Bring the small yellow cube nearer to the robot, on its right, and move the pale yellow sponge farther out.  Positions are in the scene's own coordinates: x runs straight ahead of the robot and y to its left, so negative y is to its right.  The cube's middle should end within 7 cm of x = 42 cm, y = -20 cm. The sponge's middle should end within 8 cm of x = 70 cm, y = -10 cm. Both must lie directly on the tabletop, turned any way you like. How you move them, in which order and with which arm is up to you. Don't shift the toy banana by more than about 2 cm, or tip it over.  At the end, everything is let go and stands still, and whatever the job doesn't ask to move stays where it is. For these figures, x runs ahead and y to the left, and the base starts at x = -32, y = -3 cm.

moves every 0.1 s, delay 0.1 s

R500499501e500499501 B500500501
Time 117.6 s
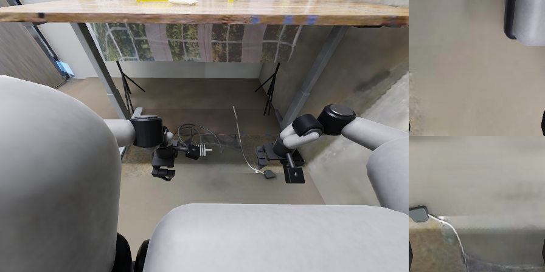C547 R562616318499600497400499501089e621552261 L468618317500600497501497400089e415529266

R503496505e499497503 L503499501
R502492508500501501500e499495505 L503499501
R502486515500501502500e498492508 L502499501
R501482517499501502500e497489511
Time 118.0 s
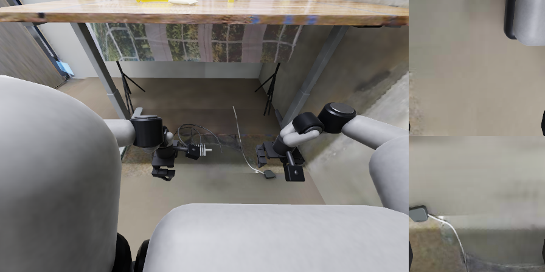C547 R562614320498600496400498502089e621550262 L468618317500600497501497400089e415529266

R499477520500500503500e496487514
R499471523501500503500e495483515
R498468523500499503500e494479516
R497464524500499504500e492476517
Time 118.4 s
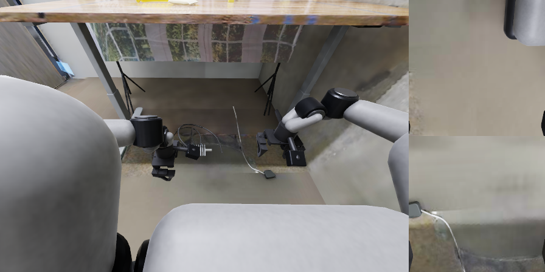C547 R560605326492599493400492502089e619544268 L468618317500600497501497400089e415529266

R496459525501499503500e491473517
R496456524502498502500e490469516
R495454522502497502500e488466515
R496451521503497501500e486463512
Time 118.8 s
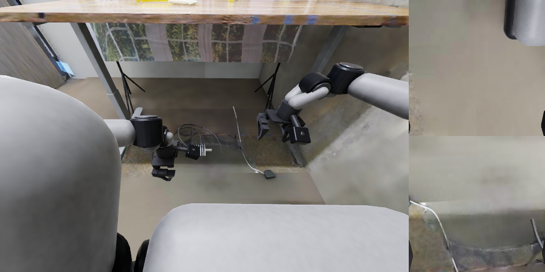C547 R558590334486599492401486500089e615533274 L468618317500600497501497400089e415529266

R496449520504498500500e484460510
R496447517504498499500e482458507
R497447515504498498500e480457504
R498445514506498497500e479457500
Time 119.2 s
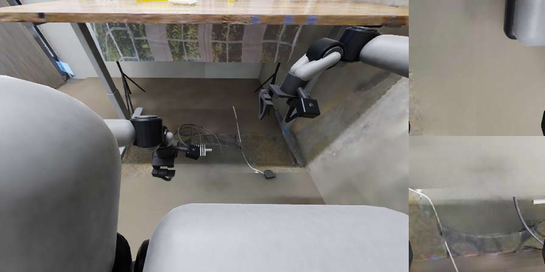C547 R556572340486599494401486498089e608518277 L468618317500600497501497400089e415529266

R499445513507499496500e478458496
R501445510507500496500e478459492
R503446508508501496500e478462489
R504447507509501495500e479465486
